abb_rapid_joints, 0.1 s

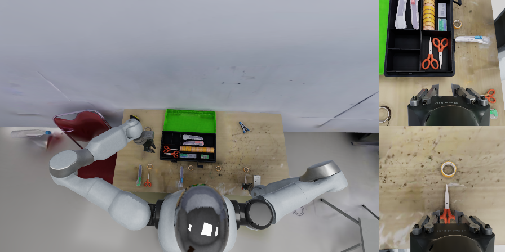R joints -163 -25 41 119 107 22 34, 163 -352 13, 26 -2 -97, -6 -100 0, 31. L joints -23 -24 90 -103 -28 26 55, 354 247 161, -12 -26 -96, -99 5 11, 27. Camera 34 32 1465, 35 0 -94, 1 -100 0
T_ROB_R: MoveAbsJ [-162.7,-24.9,40.6,119.4,106.6,21.7,33.7], vmax, fine, tool0;
T_ROB_R: g_MoveTo 30.7;
T_ROB_L: MoveAbsJ [-22.8,-23.8,89.7,-103.3,-27.5,26.0,55.4], vmax, fine, tool0;
T_ROB_L: g_MoveTo 27.2;

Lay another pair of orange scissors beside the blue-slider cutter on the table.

T_ROB_R: MoveAbsJ [-160.6,-24.2,39.0,120.3,106.2,21.0,33.9], vmax, fine, tool0;
T_ROB_R: g_MoveTo 31.5;
T_ROB_L: MoveAbsJ [-22.2,-24.9,89.6,-103.5,-28.3,27.0,54.3], vmax, fine, tool0;
